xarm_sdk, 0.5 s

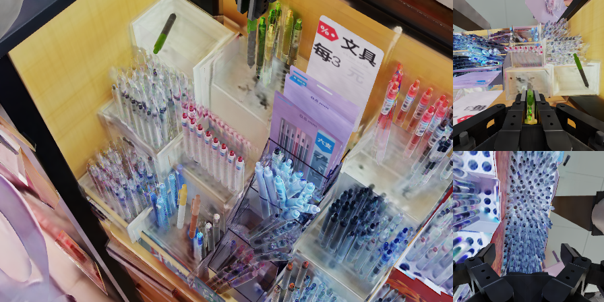R 324 -236 294, -3 2 -100, -100 3 4, 85. L 511 182 434, -9 3 -100, 22 97 0, 8. Camera 115 -21 914, 41 25 -88, 50 -86 -1
right.set_servo_cartesian([323.6, -236.2, 294.1, 178.0, 0.9, -92.0])
right.set_gripper_position(849)
left.set_servo_cartesian([510.5, 181.9, 433.6, 179.7, -5.2, 167.0])
left.set_gripper_position(83)

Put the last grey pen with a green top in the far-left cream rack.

left.set_servo_cartesian([490.8, 199.6, 438.6, 179.3, 3.0, 168.3])
left.set_gripper_position(3)
